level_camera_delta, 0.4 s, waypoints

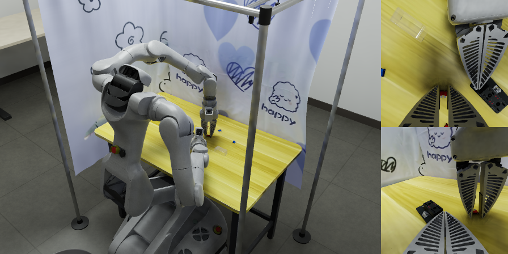R 27 1219 1691, -6 34 94, 99 10 3, 0. L 101 1223 1710, 0 100 0, -100 0 7, 18. Camera 1239, 0 56 83, 100 0 0

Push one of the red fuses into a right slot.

R499502498499500500500 L500500501500500501493
